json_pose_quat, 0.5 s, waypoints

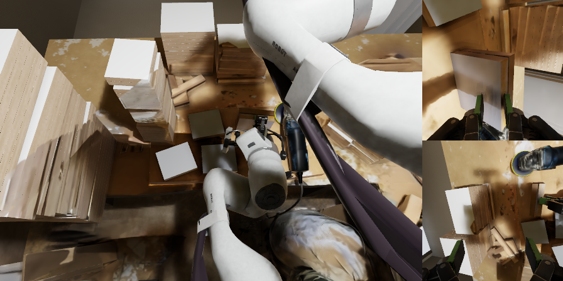R 661 -224 393, 34 -13 -93, -93 10 -36, 88. L 575 -220 97, 82 -12 -56, 55 -8 83, 32. Camera 217 -28 822, 38 -4 -92, -5 -100 2
{"right": {"position": [0.661, -0.224, 0.393], "rotation": [0.088, -0.650, 0.737, -0.164], "gripper": 0.088}, "left": {"position": [0.575, -0.220, 0.097], "rotation": [0.356, 0.667, 0.578, 0.308], "gripper": 0.032}}

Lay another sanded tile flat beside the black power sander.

{"right": {"rotation": [0.087, -0.650, 0.737, -0.163]}, "left": {"position": [0.542, -0.215, 0.089], "rotation": [0.352, 0.666, 0.580, 0.309], "gripper": 0.035}}
